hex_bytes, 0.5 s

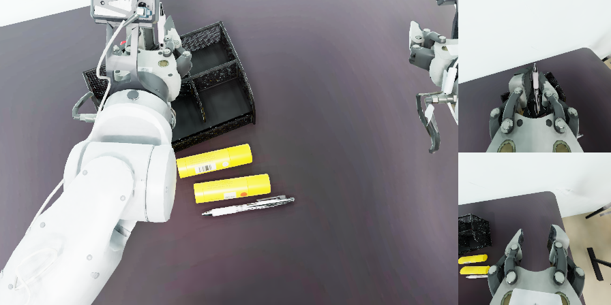R 267 701 384, -9 56 82, 99 1 11, 51. L -86 681 374, 8 38 92, 100 -3 -7, 10. Camera 914, 0 96 29, 100 0 0

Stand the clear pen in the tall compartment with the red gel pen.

80080080080080080094E89F60088785EA397BCFFF
